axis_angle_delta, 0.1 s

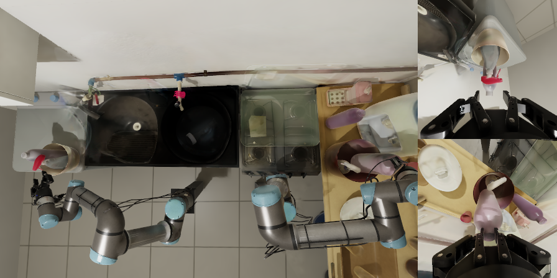R 272 -726 491, 28 -41 -87, 84 55 1, 29. L 175 1071 333, 69 60 -41, -67 74 -4, 63. Camera 299 3 1531, 8 9 -99, 1 -100 -9

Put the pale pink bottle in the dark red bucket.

right position: 0.1 0.1 -2.5; rotation: -0.17 -0.81 0.57 0.1; gripper: 0.0
left position: 0.0 0.0 0.0; rotation: -0.89 0.45 -0.10 0.1; gripper: 6.4
